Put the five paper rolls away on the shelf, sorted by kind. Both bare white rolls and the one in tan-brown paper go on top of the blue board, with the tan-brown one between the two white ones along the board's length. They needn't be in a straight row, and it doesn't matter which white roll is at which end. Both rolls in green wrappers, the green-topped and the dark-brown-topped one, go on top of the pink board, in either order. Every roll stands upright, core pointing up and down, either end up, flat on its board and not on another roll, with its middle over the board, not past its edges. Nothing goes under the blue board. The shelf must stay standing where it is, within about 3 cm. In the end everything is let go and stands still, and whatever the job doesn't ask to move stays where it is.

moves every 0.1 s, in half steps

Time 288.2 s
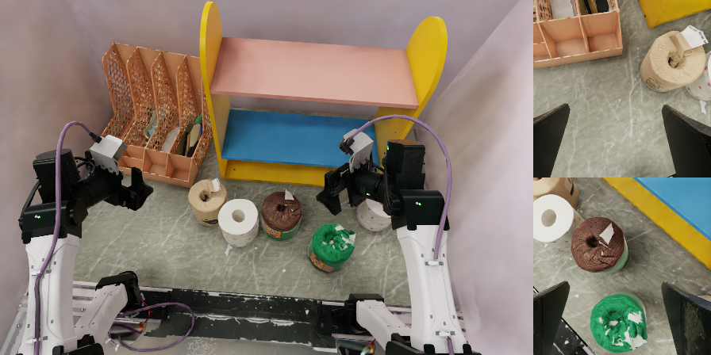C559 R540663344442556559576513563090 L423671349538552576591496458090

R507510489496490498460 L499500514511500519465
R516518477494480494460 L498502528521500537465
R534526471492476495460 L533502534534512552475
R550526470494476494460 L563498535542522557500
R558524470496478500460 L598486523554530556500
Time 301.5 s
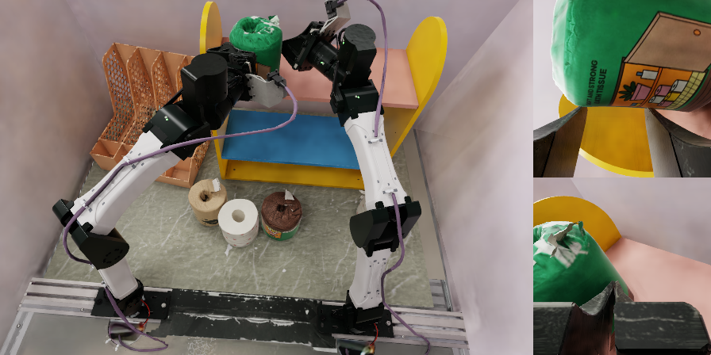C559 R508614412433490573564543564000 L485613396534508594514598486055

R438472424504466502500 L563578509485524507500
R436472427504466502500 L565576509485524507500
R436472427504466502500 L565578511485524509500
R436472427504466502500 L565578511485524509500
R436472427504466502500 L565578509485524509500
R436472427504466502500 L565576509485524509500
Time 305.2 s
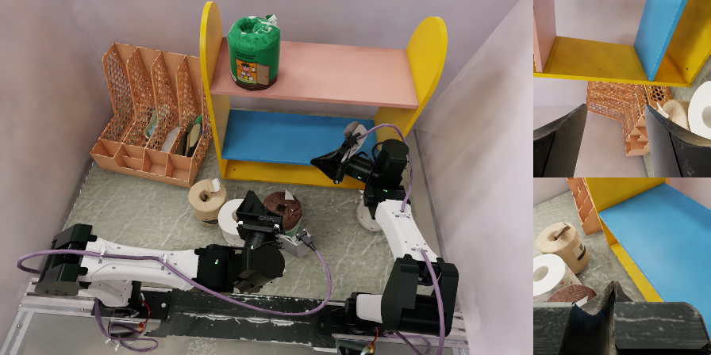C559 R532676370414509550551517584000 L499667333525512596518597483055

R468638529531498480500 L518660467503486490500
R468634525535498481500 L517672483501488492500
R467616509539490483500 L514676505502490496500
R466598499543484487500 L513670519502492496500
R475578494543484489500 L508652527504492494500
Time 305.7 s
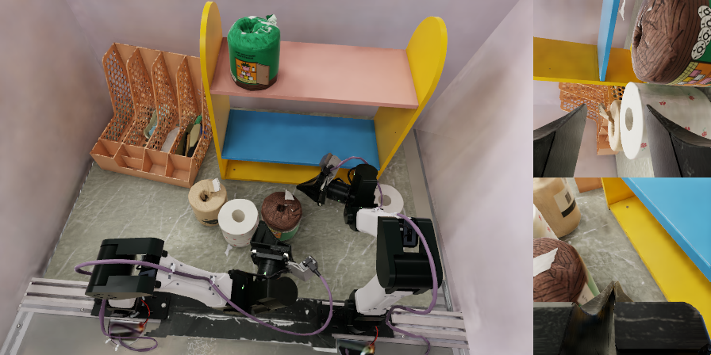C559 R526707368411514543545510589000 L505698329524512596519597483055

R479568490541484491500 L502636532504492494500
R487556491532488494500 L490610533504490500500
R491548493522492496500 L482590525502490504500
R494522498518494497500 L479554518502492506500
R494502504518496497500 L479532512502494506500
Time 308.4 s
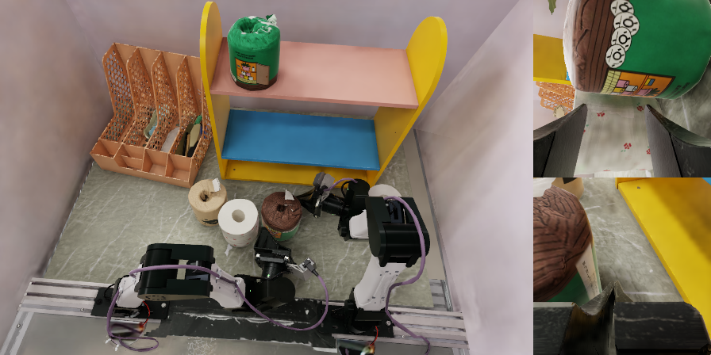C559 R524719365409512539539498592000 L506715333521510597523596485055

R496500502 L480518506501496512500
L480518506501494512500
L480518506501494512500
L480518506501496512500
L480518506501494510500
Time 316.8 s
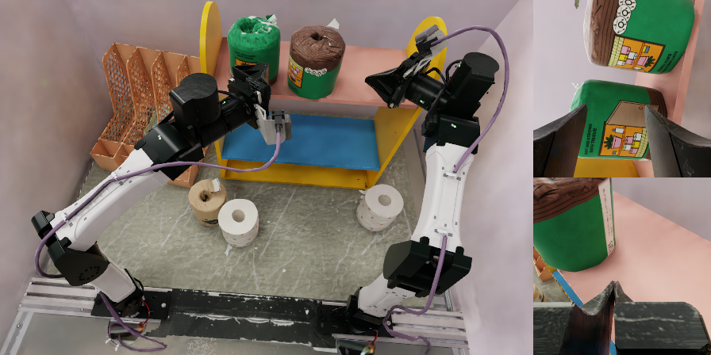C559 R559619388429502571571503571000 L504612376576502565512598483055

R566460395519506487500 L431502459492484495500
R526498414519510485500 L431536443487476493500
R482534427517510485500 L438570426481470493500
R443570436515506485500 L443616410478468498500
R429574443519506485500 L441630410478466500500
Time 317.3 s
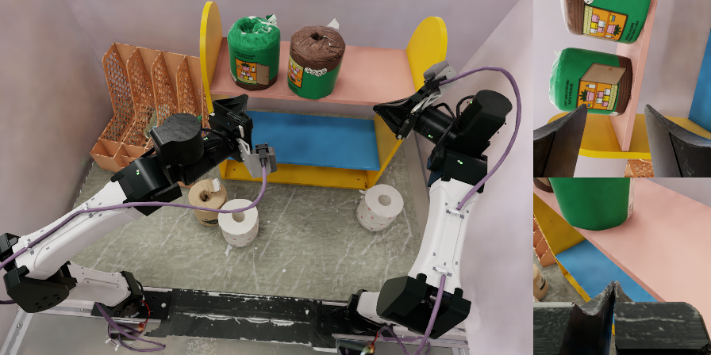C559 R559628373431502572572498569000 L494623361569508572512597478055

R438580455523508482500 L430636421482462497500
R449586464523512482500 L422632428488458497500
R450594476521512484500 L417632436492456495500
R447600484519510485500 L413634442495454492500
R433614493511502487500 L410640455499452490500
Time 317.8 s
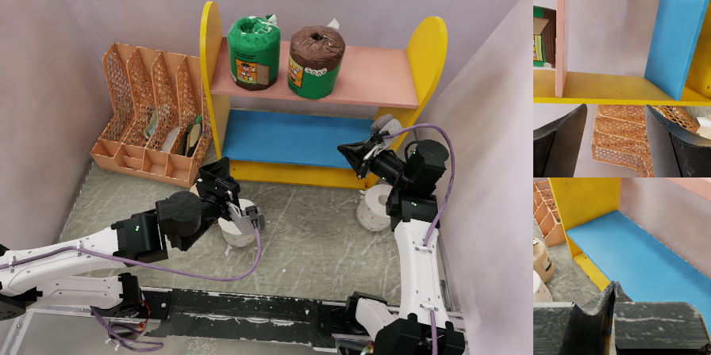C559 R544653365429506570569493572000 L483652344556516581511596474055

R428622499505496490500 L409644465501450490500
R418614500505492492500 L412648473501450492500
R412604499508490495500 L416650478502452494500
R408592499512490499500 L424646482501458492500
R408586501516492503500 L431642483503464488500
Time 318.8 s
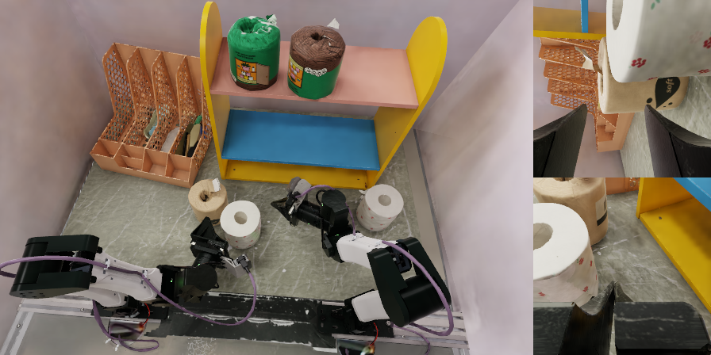C559 R505708353414516548548498588000 L467708335532518593508597478055

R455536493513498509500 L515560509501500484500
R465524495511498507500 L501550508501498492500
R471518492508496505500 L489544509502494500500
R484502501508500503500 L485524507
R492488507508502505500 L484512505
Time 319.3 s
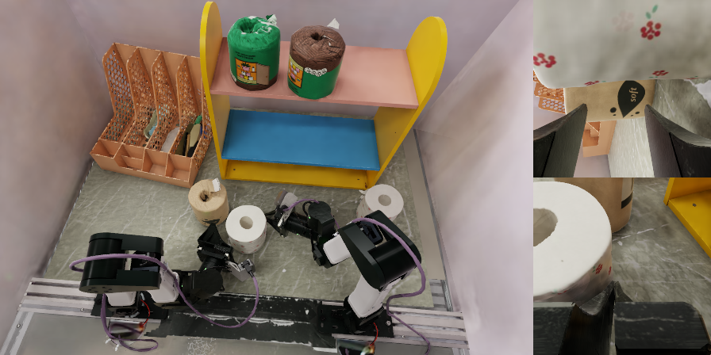C559 R499718349411516542543499590000 L469719336532518593509597478055

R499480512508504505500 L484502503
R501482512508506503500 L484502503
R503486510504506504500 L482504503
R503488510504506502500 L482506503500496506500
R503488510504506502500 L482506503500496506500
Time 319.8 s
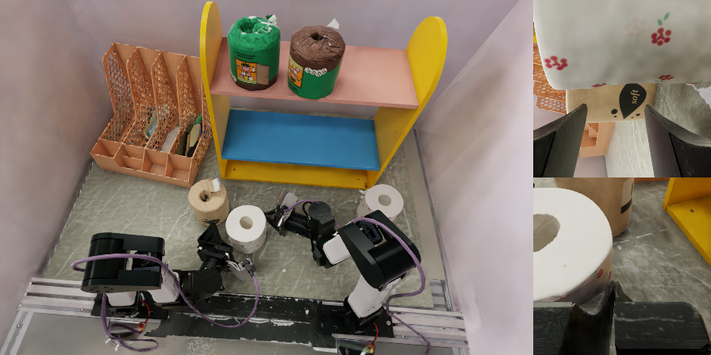C559 R499717349411515542543498590000 L469718336532517593511597478055

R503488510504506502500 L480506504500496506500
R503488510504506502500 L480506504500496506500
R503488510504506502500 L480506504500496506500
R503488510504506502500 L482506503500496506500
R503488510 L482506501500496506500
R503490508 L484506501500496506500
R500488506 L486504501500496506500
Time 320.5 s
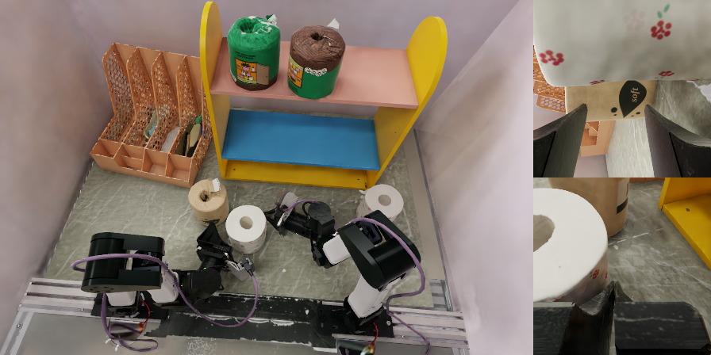C559 R499717350412515544545497589000 L469718336532517593511597478055

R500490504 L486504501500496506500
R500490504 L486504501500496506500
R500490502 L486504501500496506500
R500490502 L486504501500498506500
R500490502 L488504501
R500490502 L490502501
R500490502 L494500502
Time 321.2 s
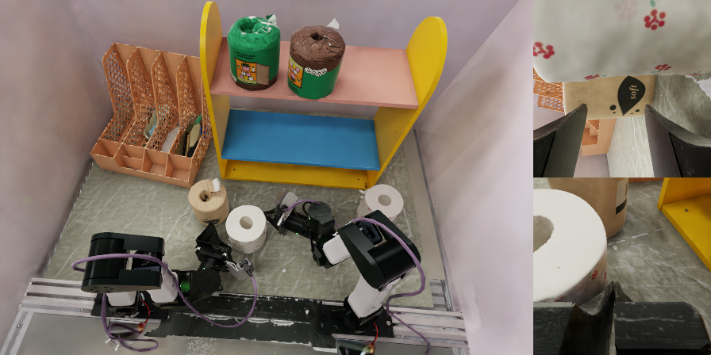C559 R499717350412514545545497589000 L468719336532518593509597478055

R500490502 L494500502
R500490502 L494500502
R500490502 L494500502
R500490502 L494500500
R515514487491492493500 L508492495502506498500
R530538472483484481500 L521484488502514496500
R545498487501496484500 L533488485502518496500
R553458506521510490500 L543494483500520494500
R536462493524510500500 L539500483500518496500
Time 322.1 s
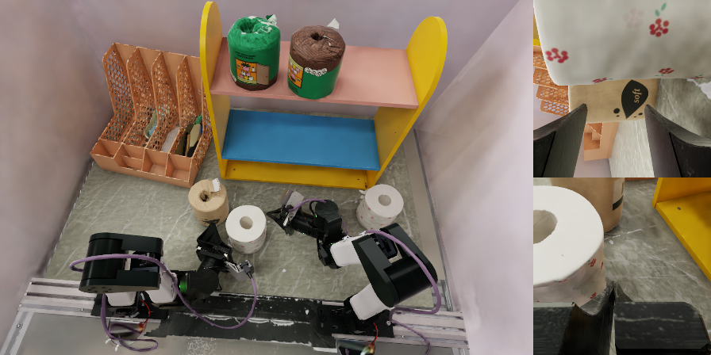C559 R504712349412515546545492589000 L470717336536517592509597479055

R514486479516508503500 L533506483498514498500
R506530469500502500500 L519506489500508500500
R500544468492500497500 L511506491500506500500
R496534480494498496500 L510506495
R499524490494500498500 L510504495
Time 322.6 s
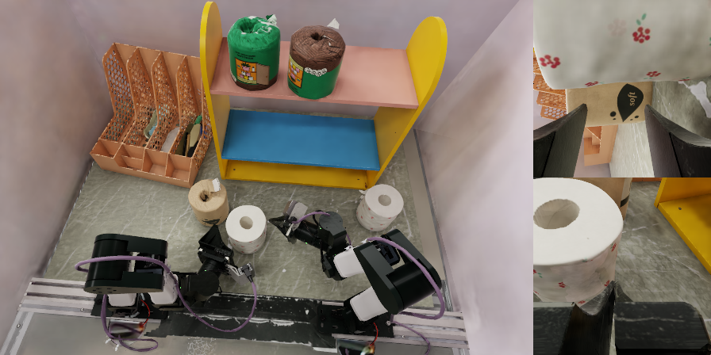C559 R505714344413513547546489588000 L471718335538517591507597479055

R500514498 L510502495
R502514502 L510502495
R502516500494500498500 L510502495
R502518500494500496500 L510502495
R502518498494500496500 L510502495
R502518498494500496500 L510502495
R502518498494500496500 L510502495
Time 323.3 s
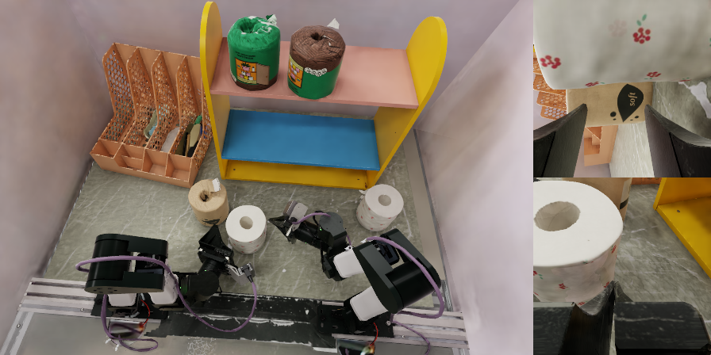C559 R505713344413512547546488588000 L471718335538517591507597479055

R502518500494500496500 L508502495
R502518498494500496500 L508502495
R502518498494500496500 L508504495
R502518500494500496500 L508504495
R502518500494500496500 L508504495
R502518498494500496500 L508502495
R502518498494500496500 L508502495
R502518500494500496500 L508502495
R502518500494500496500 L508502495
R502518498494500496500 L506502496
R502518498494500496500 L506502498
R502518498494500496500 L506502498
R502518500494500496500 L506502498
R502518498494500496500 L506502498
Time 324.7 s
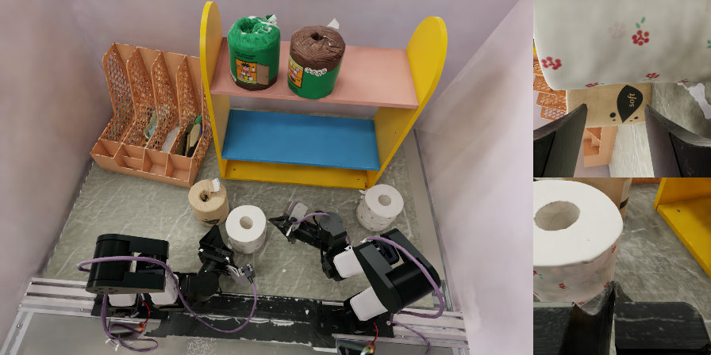C559 R505714344413513547546489588000 L471718334538517591507597479055

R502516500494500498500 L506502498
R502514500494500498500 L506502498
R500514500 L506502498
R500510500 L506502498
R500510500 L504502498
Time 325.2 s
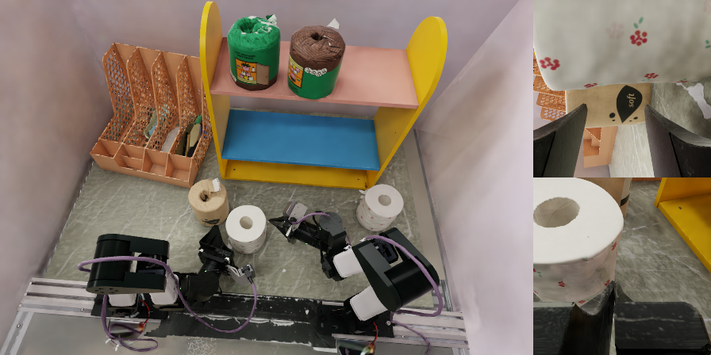C559 R505714344413513547546489588000 L471719334539517591507597479055

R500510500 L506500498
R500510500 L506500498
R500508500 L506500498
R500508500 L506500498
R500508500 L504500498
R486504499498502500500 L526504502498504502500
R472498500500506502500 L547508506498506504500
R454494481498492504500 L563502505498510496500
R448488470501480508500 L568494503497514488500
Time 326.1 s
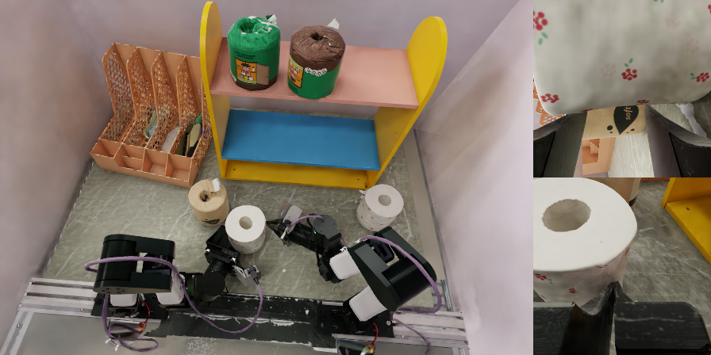C559 R502715342413514547546489588000 L476719334541517590507597478055

R456482469499476508500 L558486496497516486500
R455476463499470510500 L566478491495522484500
R461472463495472508500 L564474491495522490500
R465468461491472509500 L562470493494522496500
R471444464489472515500 L568452495494524498500
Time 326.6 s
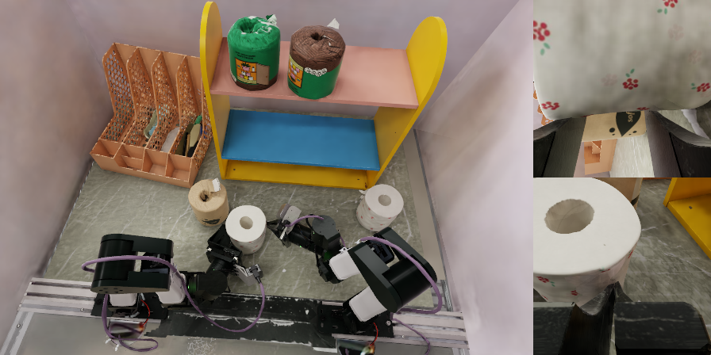C559 R502715342413515547546491588000 L477718335540518590505597478055

R475420468489474519500 L572436499496526498500
R487386487490482529500 L585410508496534498500
R494364502492490533500 L591392515494540498500
R504346526497500534500 L595372535496542496500
R509338543501508534500 L596360547496544496500
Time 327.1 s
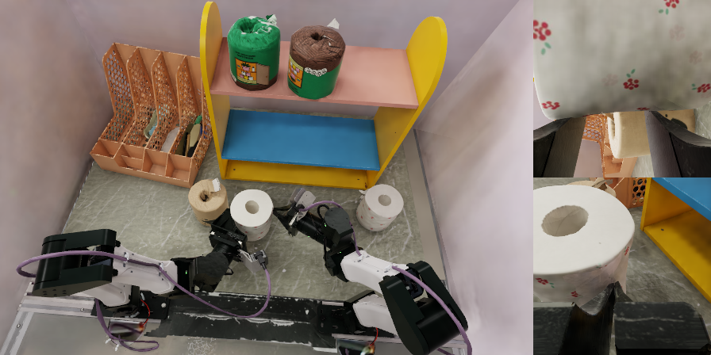C559 R507697348417504556556498583000 L482700341543517589506597479055

R507352562500512524500 L597374565496540498500
R504370576497514518500 L598388575496540502500
R490382581501510510500 L591400583498536502500
R478388582507502508500 L583406588500534500500
R463412569506492506500 L568430575500530498500
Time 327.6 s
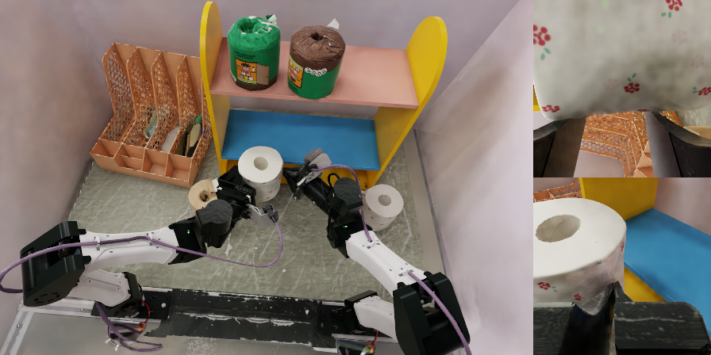C559 R512674367430495572572500570000 L487678362542515589508598480055

R454434552504484504500 L559448562500528498500
R453456518504478504500 L558472526500530498500
R456464495504476504500 L560480503500532496500
R458466479506474504500 L563482487500534496500
R458462477506474504500 L563480485500532494500
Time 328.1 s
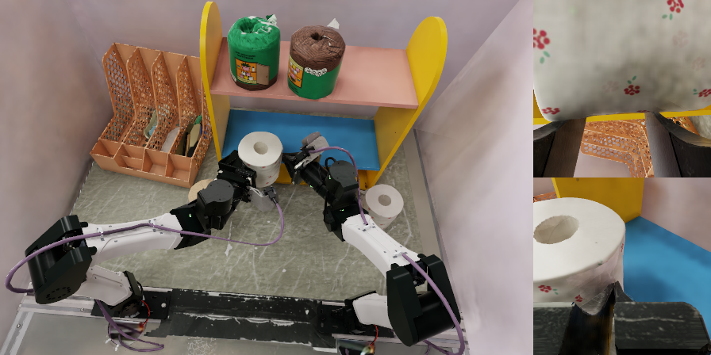C559 R512673375432497574574501568000 L486676370541516590507598479055

R458462477508474503500 L561480485500532494500
R456460477508474505500 L561478485502532494500
R456458477508474505500 L561476485501532492500
R456458477510474505500 L561476485501530492500
R447450490514464505500 L567466509505532490500
R438442505519456507500 L573458531509534485500
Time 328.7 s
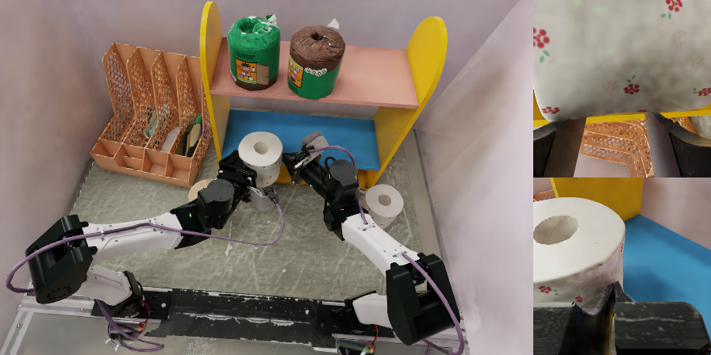C559 R512673376433498574574501567000 L486676371542517589506598479055

R434450535518452505500 L571462561509528485500
R434458549516446505500 L568466573509524485500
R432470553512442503500 L564472579509518487500
R430482553506440504500 L563474583507514487500
R430484551502440504500 L557482584505510492500
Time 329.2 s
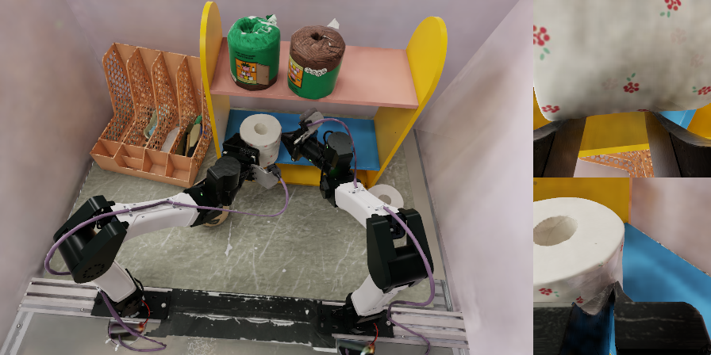C559 R511676396427498569569501573000 L486679389534517592508598480055

R430486549500440504500 L551490586502506494500
R429482547500440502500 L555488586502508494500
R429482547498442502500 L559486586502510494500
R429476542498444502500 L566484581502518494500
R428476536500448502500 L572484575502524494500
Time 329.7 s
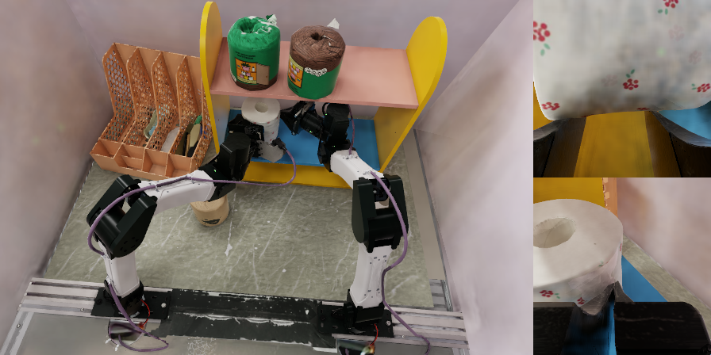C559 R510677419421498561561501579000 L487680408525516596510598481055

R429474517502452502500 L571478563505526492500
R430474505504454502500 L572472553509528489500
R430496479502456502500 L568496529506530494500
R431516463500458502500 L563516513502532496500
R430530449496458502500 L562526499500532496500
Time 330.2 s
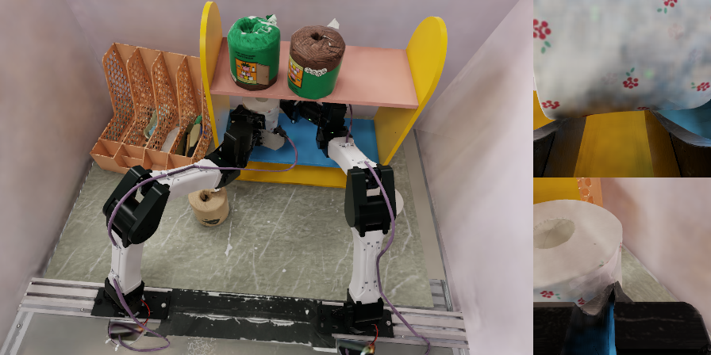C559 R510679429420497559559501581000 L487682417523516596511598481055

R430528445496458502500 L562524495502532494500
R429528441496458502500 L564520491502530494500
R431528439496458502500 L563520489502530494500
R431536439494460500500 L563524487500530496500
R431544437490458501500 L561532487500530496500
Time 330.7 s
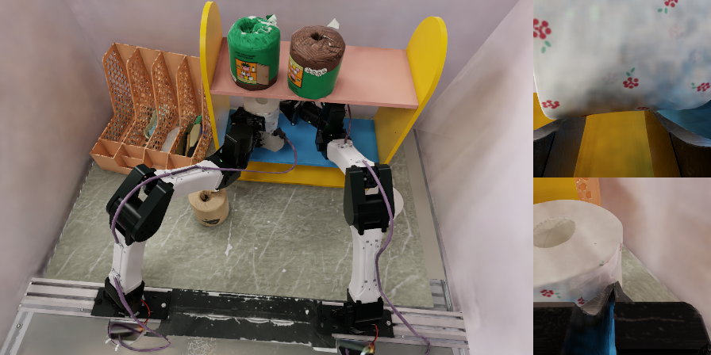C559 R510681430420496559559500581000 L487685418523515596511598482055

R429542437488458501500 L561530487498532496500
R429542439488458499500 L561528487498530498500
R429540439486460499500 L561526487496530498500
R429540439486460499500 L561526487496530498500
R429540437486460499500 L561524487496530498500
R429540437486460499500 L561524487496530498500
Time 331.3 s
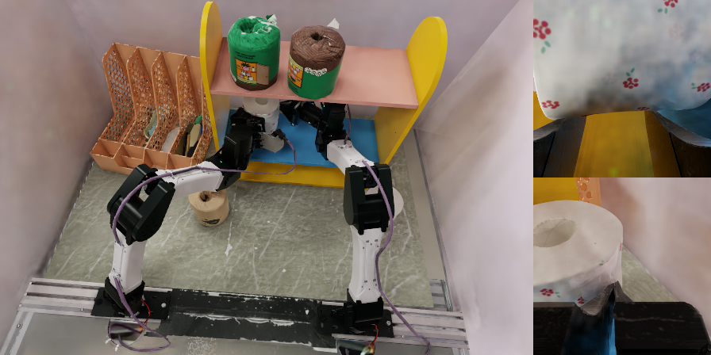C559 R510681430419495559559499581000 L487685418523514596512598483055

R429540437486460499500 L561524487496530498500
R429540439486460499500 L561524485496532498500
R429540439484460499500 L561524487496530498500
R453516461490474499500 L531516490494518502500
R477494482494490498500 L502506494492504507500
R491484491496496498500 L488504495492498507500
R508476499498500498500 L474504498493494509500
R519478487502494498500 L469492488496494502500
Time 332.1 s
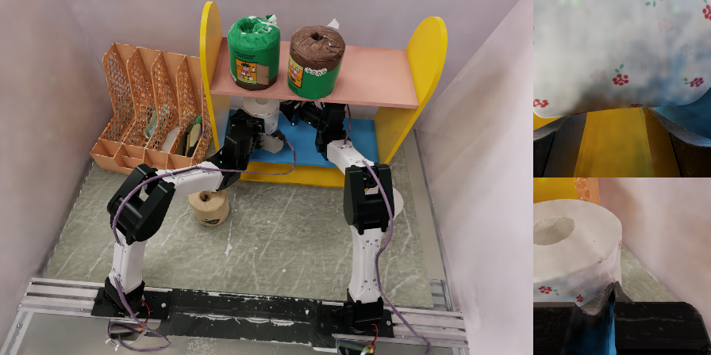C559 R511682430420496560560500580000 L486687418522516596510598481055

R530478474506488498500 L464478479502496498500
R545478458506488498500 L465472461
R558476445506488498500 L470460452506498494500
R563464435510492497500 L478454450507496489500
R563446431514494499500 L488454447507496489500
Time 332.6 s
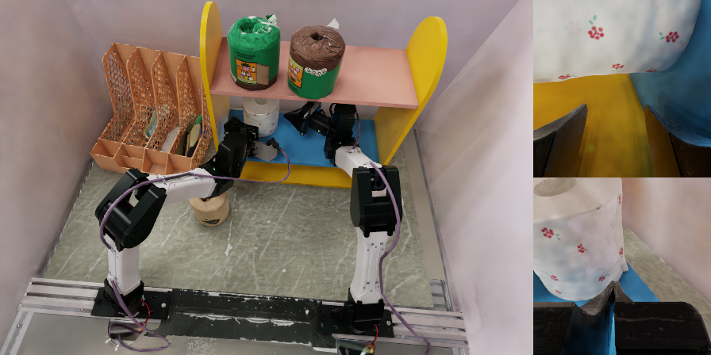C559 R518687423418500557557504582000 L482689411521520596507597478055

R558440421516494499500 L496458444507496487500
R554446418516492499500 L496462444507496487500
R556454414514492499500 L494462444507494487500
R557464411512494499500 L494460444507492487500
R559470407510494499500 L494462442505492488500
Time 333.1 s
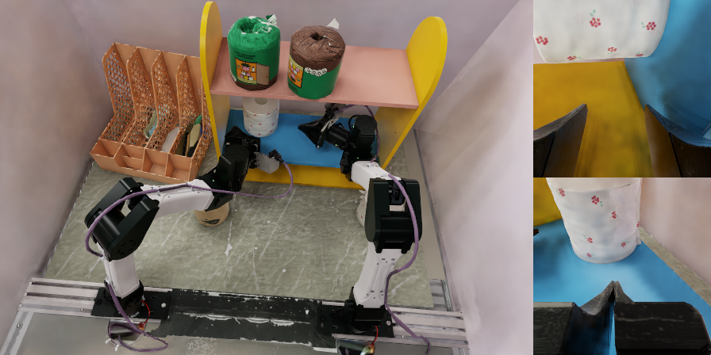C559 R529684408417499556556502583000 L483688400522520596506597478055

R559470403510494499500 L493466440505492488500
R559470401510492499500 L489472437501492490500
R560472397508492499500 L487480435500492494500
R562476393508490499500 L489480433500492494500
R564480387506490498500 L489482429500492494500
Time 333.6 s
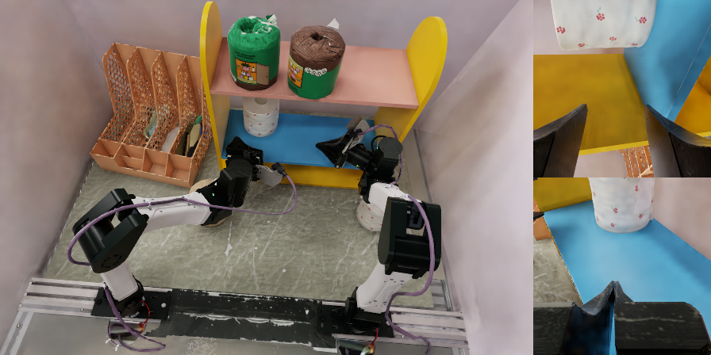C559 R541684390417498556556501583000 L485685388522519596507597479055

R581492406502508498500 L519482432502504496500
R599504424498524498500 L547480438504518498500
R626512440496546496500 L587496451502532502500
R649520449496560494500 L611514461502542506500
R660526446493566492500 L640534463499552508500
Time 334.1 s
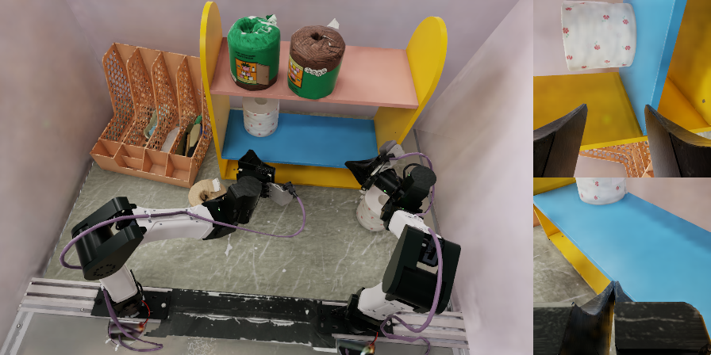C559 R563685376432499573573502568000 L497687377535521591501598478055

R666530445491570493500 L664550463497560508500
R662536442486570497500 L681540456498566502500
R658540440480570502500 L687524448500568496500
R645540433480570504500 L693510447501570488500
R637538425482568503500 L694502445501572484500
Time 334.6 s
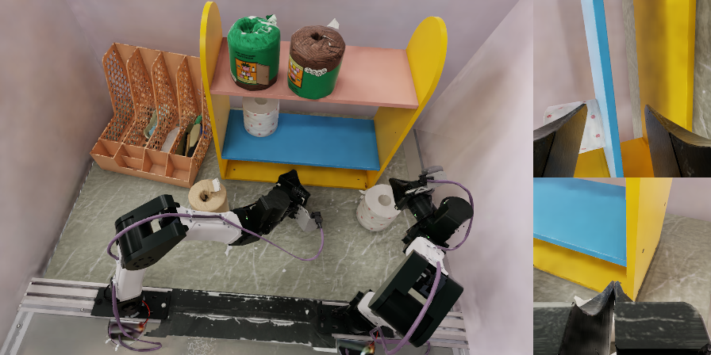C559 R594689365471505596596504529000 L529701368565528571486596476055

R622540422492558497500 L687508456500570480500
R613538425499548486500 L680516462500568480500
R594548439504536478500 L667530475498564478500
R579548452510528467500 L657538484498562478500
R544576475506520475500 L638542496498556478500
